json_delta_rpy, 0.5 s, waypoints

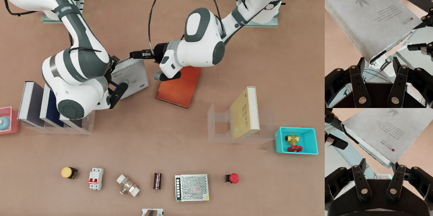R 431 -166 218, -72 12 -68, 50 -59 -64, 60. L 378 -70 220, -29 -78 -56, 43 -63 65, 60. Camera 868 37 1045, -31 -1 -95, -2 100 0

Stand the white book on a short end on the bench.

{"right": {"position": {"x": 14.5, "y": 25.0, "z": 3.8}, "rotation": {"roll": -0.2, "pitch": 1.6, "yaw": -1.4}}, "left": {"position": {"x": 24.4, "y": 8.6, "z": 2.7}, "rotation": {"roll": 0.3, "pitch": -1.2, "yaw": 0.2}}}
